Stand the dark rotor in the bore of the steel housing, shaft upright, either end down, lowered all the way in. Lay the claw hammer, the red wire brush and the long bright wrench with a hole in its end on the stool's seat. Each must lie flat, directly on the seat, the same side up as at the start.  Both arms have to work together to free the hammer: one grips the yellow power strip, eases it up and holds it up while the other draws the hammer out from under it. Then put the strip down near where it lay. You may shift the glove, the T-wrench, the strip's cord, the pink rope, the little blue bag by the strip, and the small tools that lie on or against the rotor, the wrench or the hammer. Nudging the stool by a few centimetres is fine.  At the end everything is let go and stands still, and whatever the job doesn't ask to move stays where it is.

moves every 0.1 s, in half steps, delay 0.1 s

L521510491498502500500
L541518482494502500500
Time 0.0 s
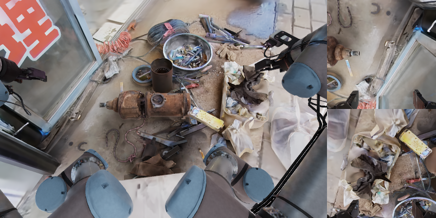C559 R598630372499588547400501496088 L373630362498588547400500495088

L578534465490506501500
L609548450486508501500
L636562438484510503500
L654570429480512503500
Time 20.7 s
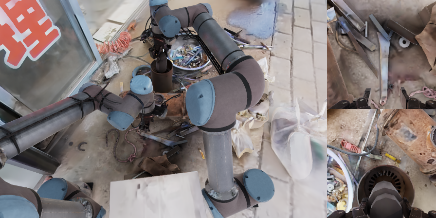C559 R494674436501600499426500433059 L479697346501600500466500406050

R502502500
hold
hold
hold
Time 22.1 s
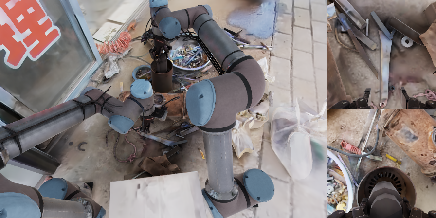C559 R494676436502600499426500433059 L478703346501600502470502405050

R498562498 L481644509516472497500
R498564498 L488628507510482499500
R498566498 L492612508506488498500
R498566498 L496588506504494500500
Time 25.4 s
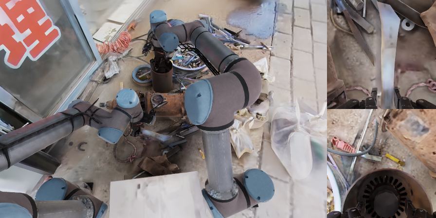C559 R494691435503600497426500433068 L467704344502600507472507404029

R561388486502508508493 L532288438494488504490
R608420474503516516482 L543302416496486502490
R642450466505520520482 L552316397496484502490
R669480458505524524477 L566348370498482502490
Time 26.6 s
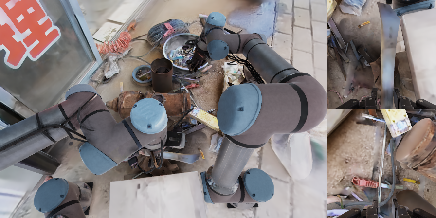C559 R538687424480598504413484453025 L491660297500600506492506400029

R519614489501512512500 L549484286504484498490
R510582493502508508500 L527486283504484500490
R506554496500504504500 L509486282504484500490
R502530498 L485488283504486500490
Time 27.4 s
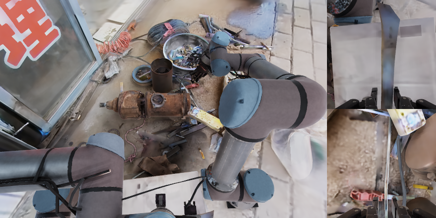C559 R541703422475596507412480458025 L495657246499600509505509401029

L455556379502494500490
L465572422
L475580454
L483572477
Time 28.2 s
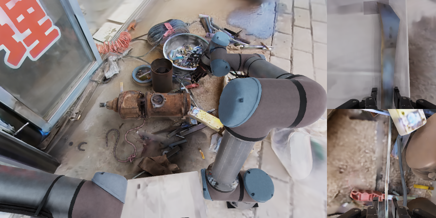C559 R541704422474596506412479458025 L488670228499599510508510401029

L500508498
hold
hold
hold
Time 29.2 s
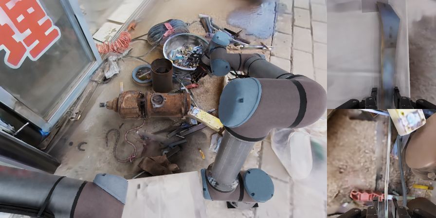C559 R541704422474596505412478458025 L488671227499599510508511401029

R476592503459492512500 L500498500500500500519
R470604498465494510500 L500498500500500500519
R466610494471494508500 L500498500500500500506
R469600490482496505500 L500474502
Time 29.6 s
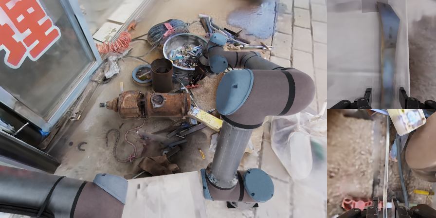C559 R539713422470595492414470459025 L488671227499599511508511401048

R471588488490498503500 L500450502
R477572491494498502500 L504414526
R481560491 L509384551
R486542493 L518396601
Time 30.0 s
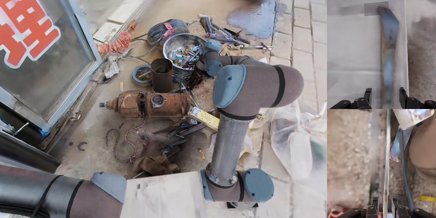C559 R535724421469594486415466460025 L488666228499599511508511401048

R490528493 L526418642
R494518496498500500475 L528446676
R496512496500500500475 L531466696
R496508496500500500475 L522478708
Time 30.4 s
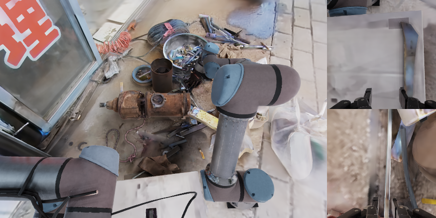C559 R534727421469594485415466460025 L491655243499599510508510401048

R498506498 L513486715
R498494498506500502486 L495492716
R500478496512500505486 L479496717
R492472492514494507486 L459500712
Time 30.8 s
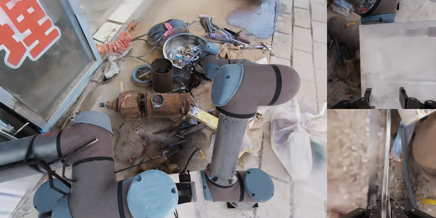C559 R534727420469594486415466460014 L493653268499599511508511401048

R487466489516488507490 L444502709
R475472483512480507490 L422506702498498498500
R465480478508474504490 L406508695
R465496480502476500514 L383510679496494498500
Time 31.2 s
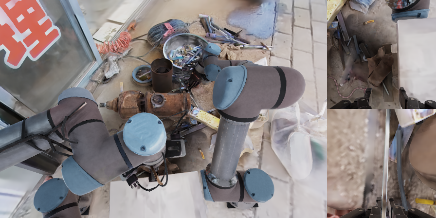C559 R532724419466594490418466454014 L487653293499599510508510401048

R471508482494480498509 L366512666494490498500
R481510489494486496509 L343516643492484498500
R488510495494492498509 L327518622490480497500
R502484500 L318520595488476497500
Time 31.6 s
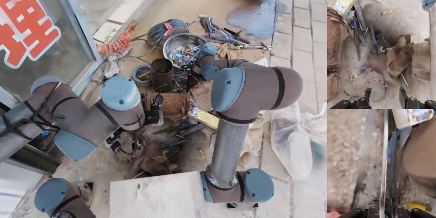C559 R529724417468594487422466447022 L472654314499600508512508401048

R512460507 L313520575486474497500
R529438520514508497500 L339520555486476497500
R542422535530518496500 L364516538488480497500
R551434547552530493493 L407512523492486500500
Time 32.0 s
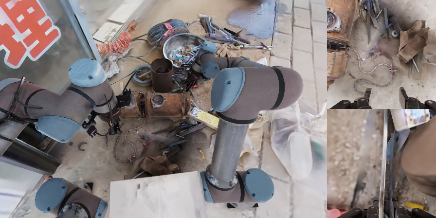C559 R530721418468594487422466447023 L451656325500600503522503403048

R555452555569540492493 L441508513494492500500
R556468561581548493488 L470506506496494500500
R558478564589552491488 L486504503
R550500569583548493492 L494504502
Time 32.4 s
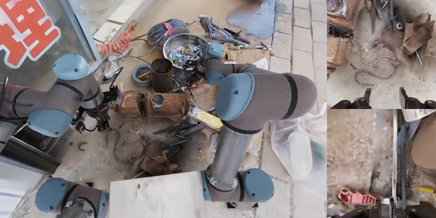C559 R536715424472595516414482453016 L442657327500600500527500404048

R540518572574544494493 L496504500
R522542571554532497500
R504566568534520498500
R495570558518512499500
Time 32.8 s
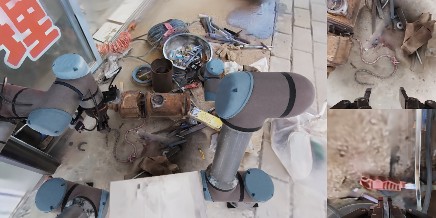C559 R541717433480585549406498466008 L441657327500600499528499404048

R491570550508506498500
R494556530494502496500
R499546510482500493500
R509532484465500488500
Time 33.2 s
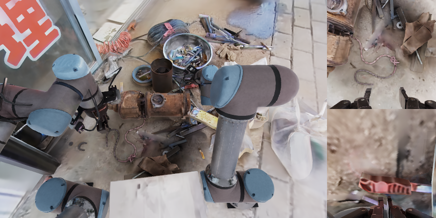C559 R540725439483583553405500469008 L441657327500600499528499404048

R516522463451500485500
R521514449441500481500
R524504439437500480500
R521486441443500481500
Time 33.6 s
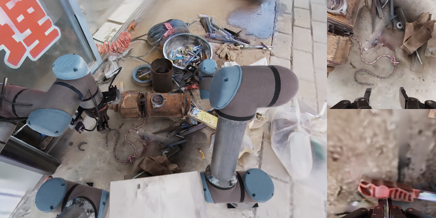C559 R542728436488592538405500470008 L441657327500600499528499404048

R519466445451500483500
R519442455469484490509
R518426461484468495509
R522424467498442500525
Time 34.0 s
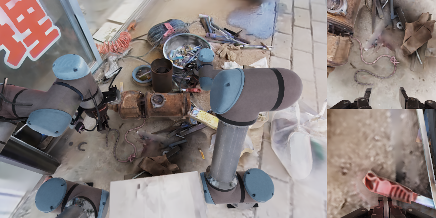C559 R544725430494598518405500468008 L441657327500600499528499404048

R526428469506422504525
R528436470510410509530
R530444468512404509530
R526452471512414509524
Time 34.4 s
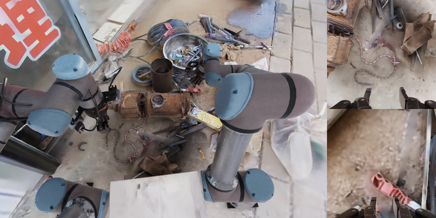C559 R547717426488598515418499442032 L441657327500600499528499404048

R521460475510426509521
R515472483508448506509
R511482491506468504507
R506490494504482502500
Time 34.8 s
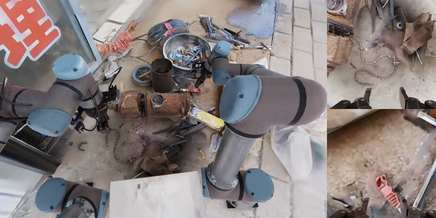C559 R549712423480597514440499420055 L441657327500600499528499404048

R504496498502492500500
hold
hold
hold
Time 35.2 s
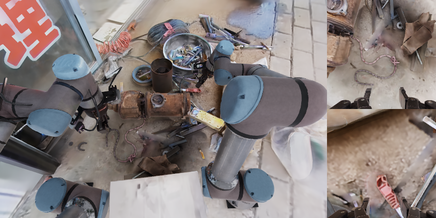C559 R550711423478597514445500417055 L441657327500600499528499404048

hold
R496520500
R490542503
R484568505
R478590507
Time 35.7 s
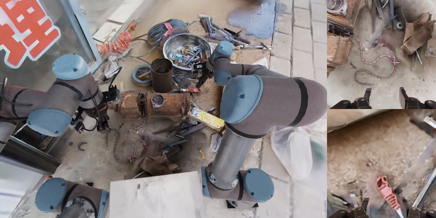C559 R550713423479597515445500416055 L441657327500600499528499404048

R477592509
R479590511
R481576509
R486564507
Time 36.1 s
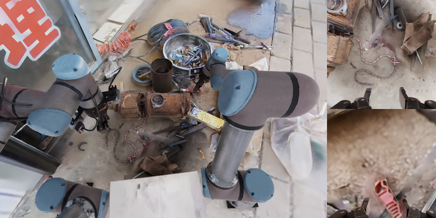C559 R547724424479597514445500416055 L441657327500600499528499404048

R488544505
R492530504
R494518502500500500460
R496512500500500500460
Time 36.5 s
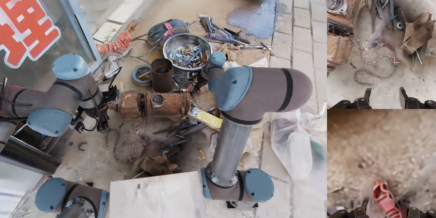C559 R546729425479597515445500416055 L441657327500600499528499404048

R496508500500500500460
R498506500
R498504500498500500460
R498504498498500500461
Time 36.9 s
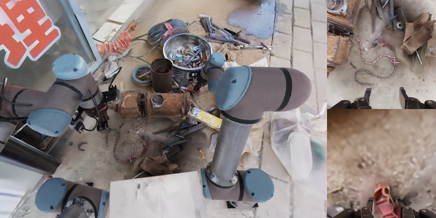C559 R546729425479597515445501416039 L441657327500600499528499404048

R510498493498506500461
R525490487498514500461
R541488480496528498490
R558486473496542496490
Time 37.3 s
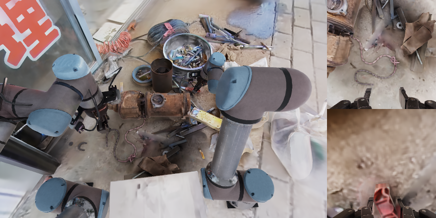C559 R547729424479597515442500418038 L441657327500600499528499404048

R564484468496554496463
R566482464496562496465
R563476452498568498468
R562468442498572498468
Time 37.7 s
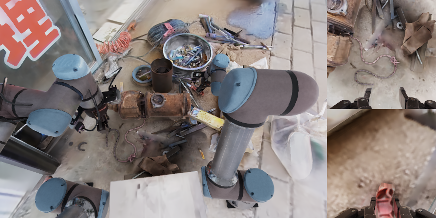C559 R554728420484597516428500431031 L441657327500600499528499404048

R548446431500562500469
R537426420500552500490
R523420423500536500490
R514418427500526500490
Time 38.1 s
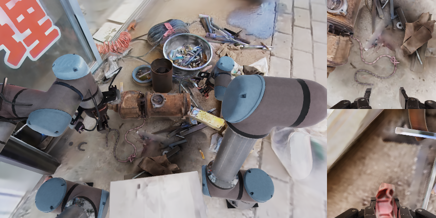C559 R560722412489597519412500452031 L441657327500600499528499404048

R507438446500516500490
R504458466500508500490
R503476480
R503488490
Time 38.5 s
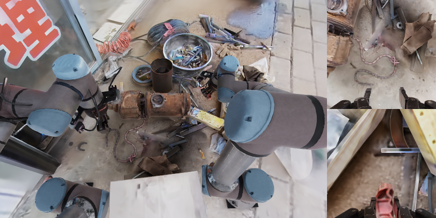C559 R561715405491598520409500459031 L441657327500600499528499404048

R502494496
R502496498
hold
hold
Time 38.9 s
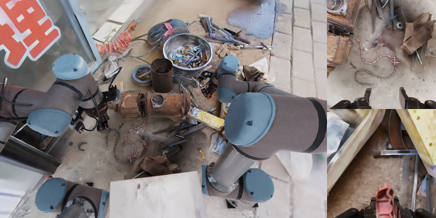C559 R561714405491598520409500460031 L441657327500600499528499404048

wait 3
R498478496
R499454490
R499412478
R498378466502496500490
R493352449502490500490
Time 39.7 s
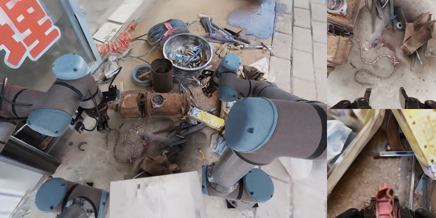C559 R561709403491598520409500459031 L441657327500600499528499404048

R488334435500484500490
R481326419500476500490
R475320408500470500490
R466324392500466500490
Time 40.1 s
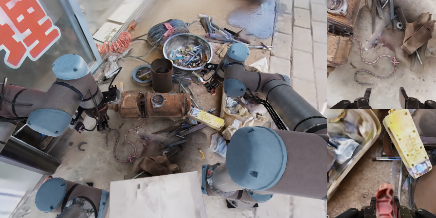C559 R560690396490598520411500454031 L441657327500600499528499404048

R457330381500464500490
R444348364500462500490
R430366354500462500490
R415390343500462500490
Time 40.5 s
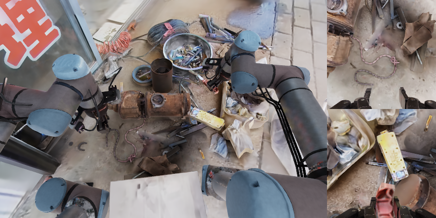C559 R555670382487598518419500442031 L441657327500600499528499404048

R406410334502462500490
R396432330502464500490
R392448325502464500490
R388460323500464500490
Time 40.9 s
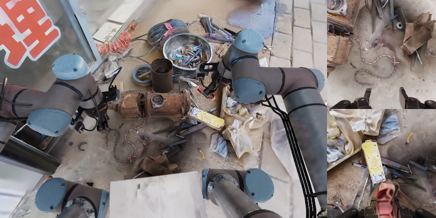C559 R544658363484597516429500430031 L441657327500600499528499404048

R386470321500466500490
R386472321500466500490
R386474321500466500490
R391478317500466500490
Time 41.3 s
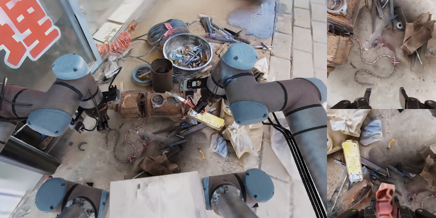C559 R531653342482597514440500420031 L441657327500600499528499404048

R395480313500466500490
R403484310500466500490
R411488306500466500490
R422492301500466500490
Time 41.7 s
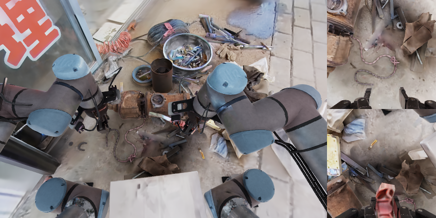C559 R517651320480597511452500412031 L441657327500600499528499404048

R432496298500468500490
R444502294500468500490
R452506293500468500490
R462512291500468500490
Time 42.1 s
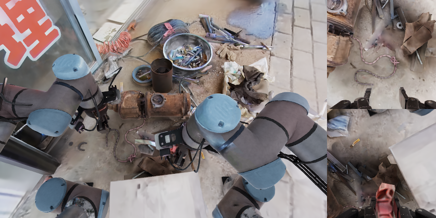C559 R508650296479597508465500406031 L441657327500600499528499404048

R470516290500468500490
R476520288500468500490
R480522288500468500490
R486532301500472500490
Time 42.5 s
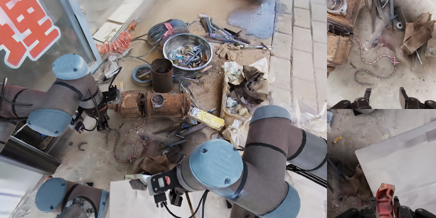C559 R504652271478597505478500403031 L441657327500600499528499404048

R487542315500474500490
R492566359500480500490
R494584399500486500490
R498590438500492500490
